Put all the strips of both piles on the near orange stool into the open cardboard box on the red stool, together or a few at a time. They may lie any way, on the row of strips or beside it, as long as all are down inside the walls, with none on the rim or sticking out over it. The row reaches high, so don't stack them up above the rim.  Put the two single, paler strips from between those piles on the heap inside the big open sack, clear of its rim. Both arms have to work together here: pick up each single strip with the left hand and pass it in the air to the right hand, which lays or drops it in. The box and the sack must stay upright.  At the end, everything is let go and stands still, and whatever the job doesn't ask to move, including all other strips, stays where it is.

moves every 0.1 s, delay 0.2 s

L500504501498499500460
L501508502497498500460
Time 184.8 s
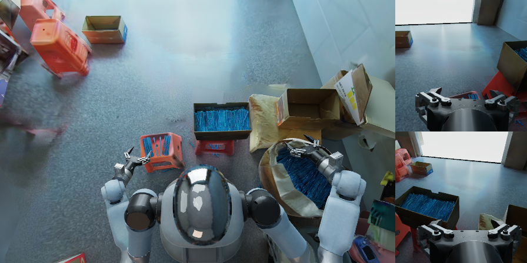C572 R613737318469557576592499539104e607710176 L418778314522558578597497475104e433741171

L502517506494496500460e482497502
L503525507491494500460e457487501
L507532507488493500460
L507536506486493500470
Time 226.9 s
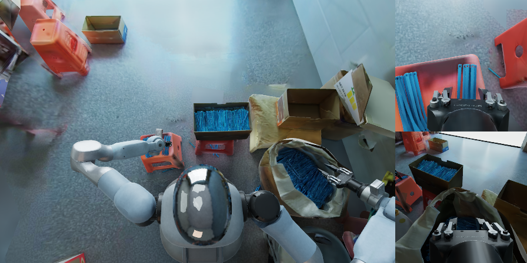C572 R646746283460568561583498556041e611682175 L440839335503597526599500488058e378706287

Re500488501 L502505500
R500502499 L502504500
L502504501
L502502501
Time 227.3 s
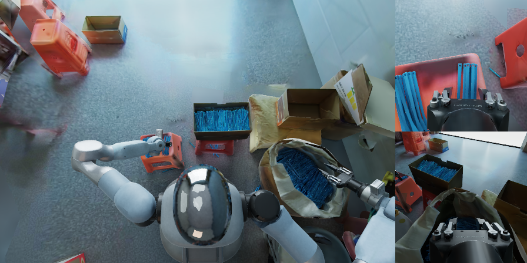C572 R646745283460568561583498556041e611680175 L440841335502597525599501488058e378707287

L502501501
L502500501
L502500501
L502500501
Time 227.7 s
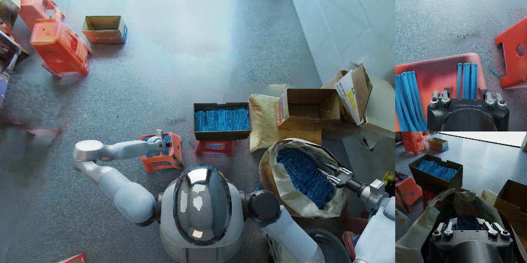C572 R646746283460568561583498556041e611680175 L440842335503597526599500488058e378707287

L502500501
L502500501
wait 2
L501499500500500500460
L501499500500500500460
L499500499499500501460
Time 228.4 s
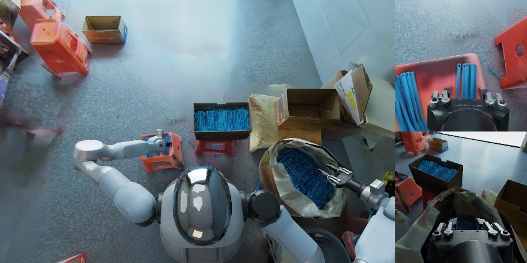C572 R646746283460568561583498556041e611680175 L441841335503597526599500488050e379707288

L498500499499500501468
L498500499499500500468
L498500499500500500468
L498500499
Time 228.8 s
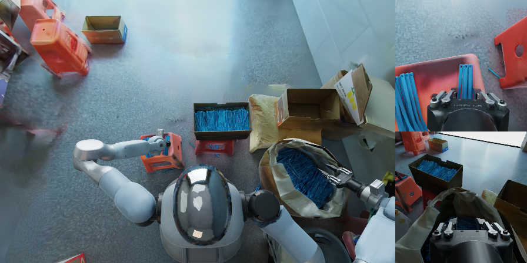C572 R646746283460568561583498556041e611680175 L441841336503597525599500488032e379707288

L498500499
L499500498
L499500498
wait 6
L500493500
L500487500
L506470505
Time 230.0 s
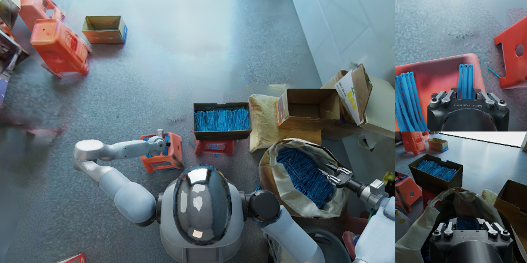C572 R646746283460568561583498556041e611680175 L440841335502597525599501488032e378706287

L511457508
L521448515501499498490
L527448517e497492498
L531447520501499497490e500496501
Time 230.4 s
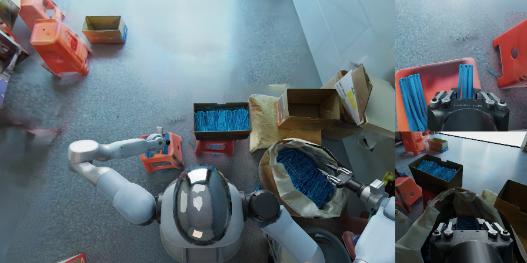C572 R646746283460568561583498556041e611680175 L443827336502597524599501489032e376702286

L531448519501499497490
L530448520501499498490
L533448521
L535452523502500498490
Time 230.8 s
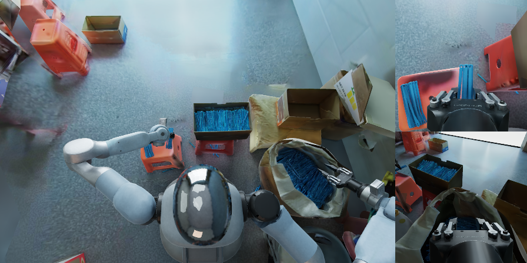C572 R646746283460568561583498556041e611680175 L454807342503597524600499492032e377698289

L537456524502500497490e515497521
L534466523e517500521
L531475522501499498490
L518487513
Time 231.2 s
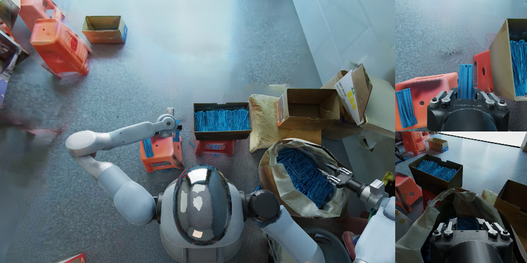C572 R646746283460568561583498556041e611680175 L467791349506597525600496492032e383695296

L519489515
L524490516500499499490
L532488521
L530491522501498499490
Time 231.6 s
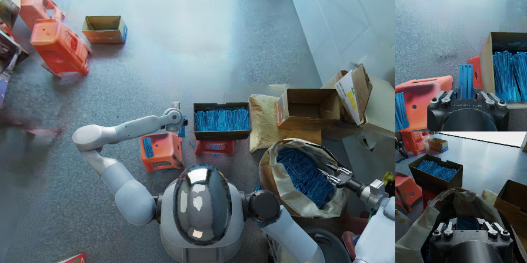C572 R646746283460568561583498556041e611680175 L476786354507597524600495493032e390695303

L531495522
L532498521
L519499513
L516500511500499498490e513508508
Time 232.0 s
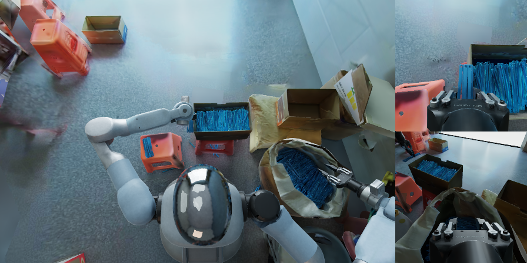C572 R646746283460568561583498556041e611680175 L488785361507597525600494495032e399696310

L518501512e515509508
L521501513
L513500508
L509500507
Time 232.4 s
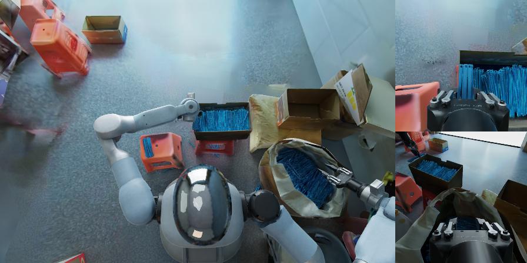C572 R646746283460568561583498556041e611680175 L495785365508597525600493495032e406698314

L510500507
L512500507
L510499506
L508499504
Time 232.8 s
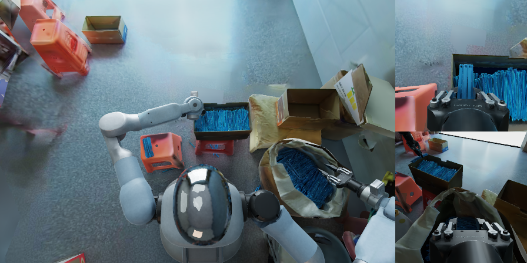C572 R646746283460568561583498556041e611680175 L499786367508596525600493496032e410698316

L507499504
L507500504
L508499504500499499490
L508499503
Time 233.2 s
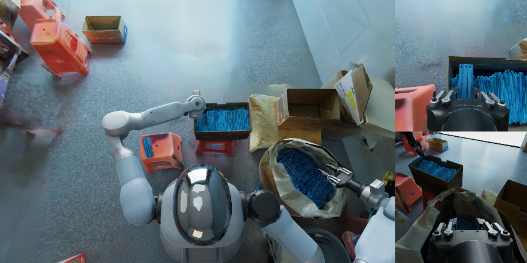C572 R646746283460568561583498556041e611680175 L501786369508596525600493496032e412699317

L506499502
L503499501
L502499501
L502499501
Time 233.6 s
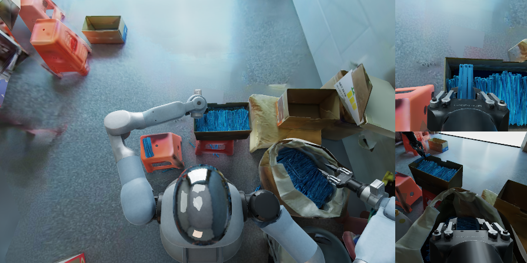C572 R646746283460568561583498556041e611680175 L502786369508596525600493496032e413699318

L502499501
L502499501
L503499500
L502499500
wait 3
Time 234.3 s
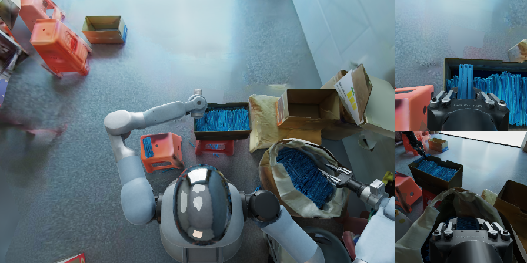C572 R646746283460568561583498556041e611680175 L502786369508596525600492497032e414699318

L503506499
L505514499
L503512499
L500511499
L500510501
L500513499
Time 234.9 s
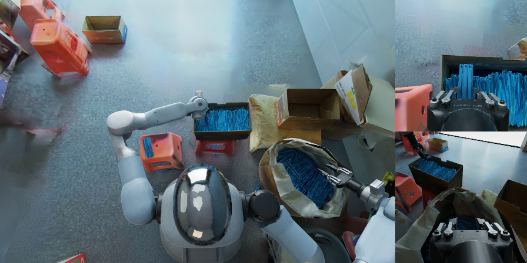C572 R646746283460568561583498556041e611680175 L504790369509596525600492497032e415702318

L500510500e500511498
L499508500e500511498
L500507500
L499507500
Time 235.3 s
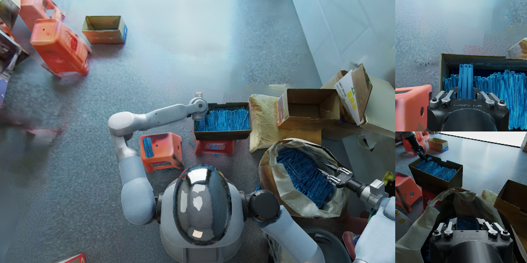C572 R646746283460568561583498556041e611680175 L504794369509596525600492497032e415704318

L500507500
L500507500
L500504500
hold
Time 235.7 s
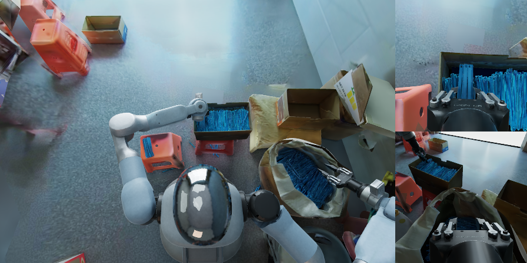C572 R646746283460568561583498556041e611680175 L504796369509596525600492497032e415706317

hold
hold
L500500500500501500516
L500499500500501500516
L500497500500501500514
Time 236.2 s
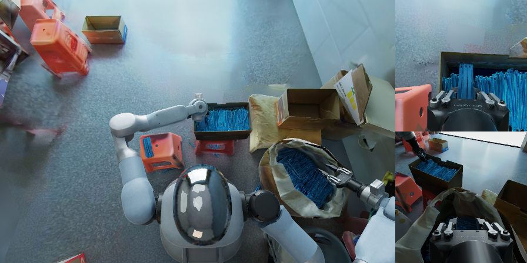C572 R646746283460568561583498556041e611680175 L504797369509596525600492496032e415706317

L500495500500500500506
L499487500
L499479501
L490470498501498500500
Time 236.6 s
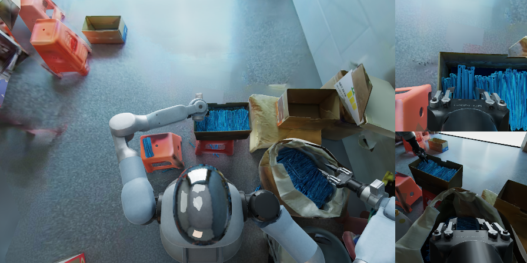C572 R646746283460568561583498556041e611680175 L504795369509597525600492496046e414704317

L481466493501497501500
L472477489
L470489487500498501500
L465499485
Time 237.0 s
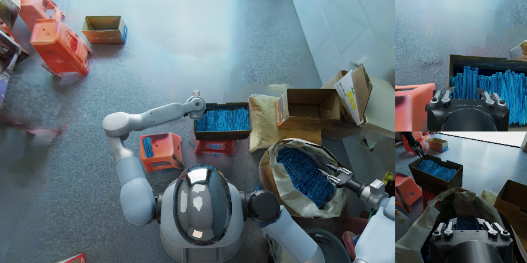C572 R646746283460568561583498556041e611680175 L498784367508596526600493499046e409700315

L467500485500498501500
L466502485
L468504484500498501500
L467507484
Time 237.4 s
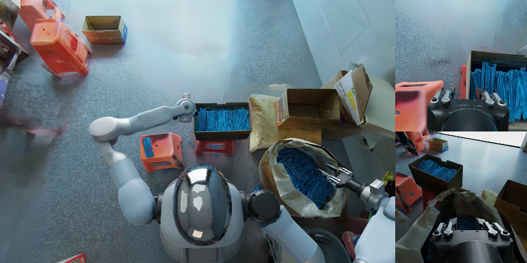C572 R646746283460568561583498556041e611680175 L482784361505596526600494503046e396699308

L468508484499498500500
L467510485499498501500
L469511485500498501500
L470513484500498501500
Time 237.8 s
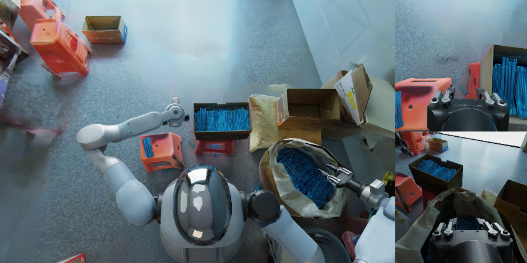C572 R646746283460568561583498556041e611680175 L470787357503597526600495505046e387698300

L469515484
L470517485499498501500
L470519485499497501500
L472520486
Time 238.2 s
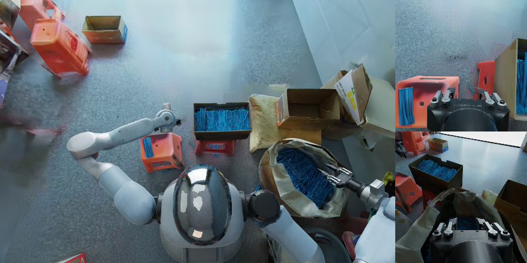C572 R646746283460568561583498556041e611680175 L458792352502597526600496508046e380699291

L472521486499498500500
L472521485499498501500
L472521486500498501500
L472522485499497501500
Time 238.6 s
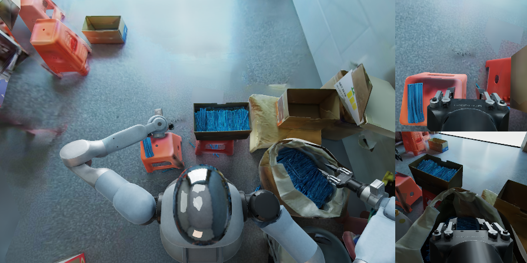C572 R646746283460568561583498556041e611680175 L447800348500597526599497511046e374700283

L472522485499497501500
L472521487e491506478
L470522487499497501500e491506477
L470522487499497501500
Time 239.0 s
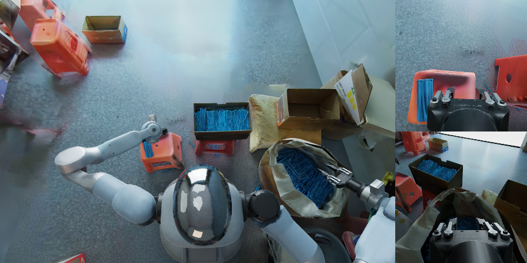C572 R646746283460568561583498556041e611680175 L436808343499597526599498513046e370701276

L471521488500497501500
L470522486499497501500
L470522486499497501500
L469522487499497501500
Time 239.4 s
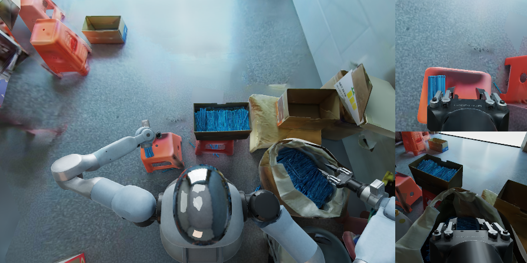C572 R646746283460568561583498556041e611680175 L425817339497597526599498517046e367702268

L469522487500497501500
L480513491
L483512491
L484512494500499501500
